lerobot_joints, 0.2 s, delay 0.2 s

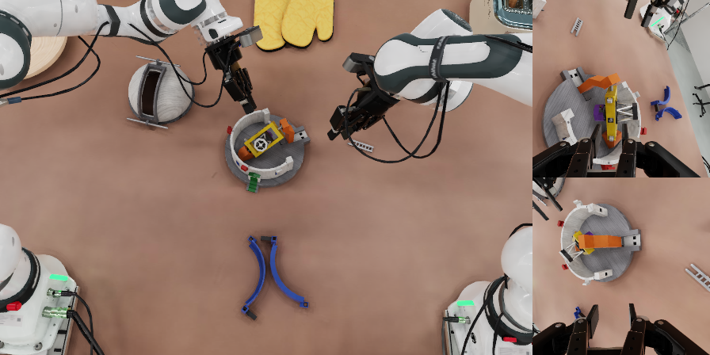R joints -32 7 66 -138 39 139 -20, 361 -165 161, -23 47 -86, 34 -79 -52, 42. L joints -1 54 -41 -84 -16 107 62, 442 51 131, -65 -45 -61, -73 17 66, 30. Camera -143 -27 1090, 38 3 -92, 6 -100 0
{"right_j1.pos": -31.9, "right_j2.pos": 7.5, "right_j3.pos": 65.7, "right_j4.pos": -138.2, "right_j5.pos": 38.9, "right_j6.pos": 139.4, "right_j7.pos": -20.1, "right_grip.pos": 47, "left_j1.pos": -1.4, "left_j2.pos": 54.0, "left_j3.pos": -40.6, "left_j4.pos": -83.8, "left_j5.pos": -15.7, "left_j6.pos": 107.1, "left_j7.pos": 62.2, "left_grip.pos": 33}

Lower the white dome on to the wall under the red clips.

{"right_j1.pos": -31.9, "right_j2.pos": 7.5, "right_j3.pos": 65.7, "right_j4.pos": -138.2, "right_j5.pos": 38.9, "right_j6.pos": 139.4, "right_j7.pos": -20.1, "right_grip.pos": 48, "left_j1.pos": -1.5, "left_j2.pos": 54.0, "left_j3.pos": -40.4, "left_j4.pos": -83.6, "left_j5.pos": -15.3, "left_j6.pos": 106.9, "left_j7.pos": 62.2, "left_grip.pos": 33}
